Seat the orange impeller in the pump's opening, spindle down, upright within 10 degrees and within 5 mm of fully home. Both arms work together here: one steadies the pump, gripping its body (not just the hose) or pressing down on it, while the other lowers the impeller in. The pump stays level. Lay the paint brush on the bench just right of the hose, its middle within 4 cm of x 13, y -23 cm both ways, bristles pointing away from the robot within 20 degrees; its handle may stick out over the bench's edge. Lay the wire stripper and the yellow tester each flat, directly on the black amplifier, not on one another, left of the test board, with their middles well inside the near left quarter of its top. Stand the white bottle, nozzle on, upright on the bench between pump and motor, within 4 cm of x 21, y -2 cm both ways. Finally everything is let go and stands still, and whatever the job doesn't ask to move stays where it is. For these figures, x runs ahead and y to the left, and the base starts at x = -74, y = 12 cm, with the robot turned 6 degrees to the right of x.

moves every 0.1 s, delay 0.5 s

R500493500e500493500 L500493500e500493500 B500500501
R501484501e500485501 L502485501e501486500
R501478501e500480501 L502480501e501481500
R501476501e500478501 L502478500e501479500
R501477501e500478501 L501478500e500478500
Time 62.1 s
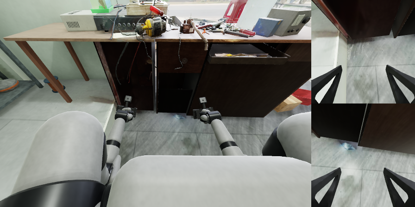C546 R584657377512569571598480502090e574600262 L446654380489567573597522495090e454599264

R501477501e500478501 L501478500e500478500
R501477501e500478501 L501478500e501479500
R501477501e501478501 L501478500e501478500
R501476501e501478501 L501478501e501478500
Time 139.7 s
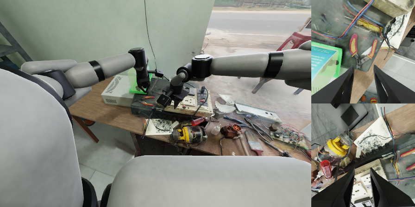C546 R520599338496600495424500564032e592520289 L484600372508600502514501401039e438536296

hold
hold
hold
hold
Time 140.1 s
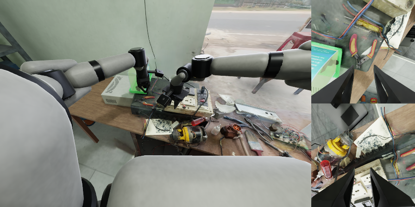C546 R520599338496600495424500564032e592520289 L484599372508600502514501401039e438535296

hold
hold
hold
hold
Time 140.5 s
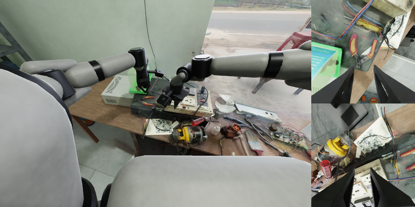C546 R520599338496600495424500564032e592520289 L484599372508600502514501401039e438535296

hold
hold
hold
hold
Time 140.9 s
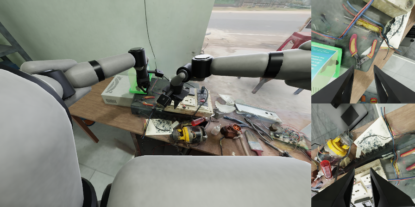C546 R520599338496600495424500564032e592520289 L484599371508600502514501401039e438535296

done
